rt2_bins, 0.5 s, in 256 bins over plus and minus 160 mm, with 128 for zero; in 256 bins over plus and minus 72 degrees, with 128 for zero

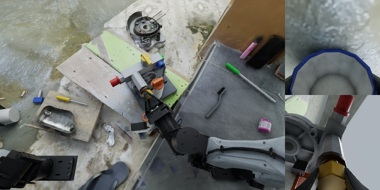R 222 -21 288, 87 50 -2, -19 36 91, 28. L 210 691 46, 6 -21 -98, 97 25 0, 80. Camera 54 0 692, 39 0 -92, 0 -100 0

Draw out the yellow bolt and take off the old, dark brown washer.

0 128 126 128 128 129 128 255 128 128 128 128 128 128 154
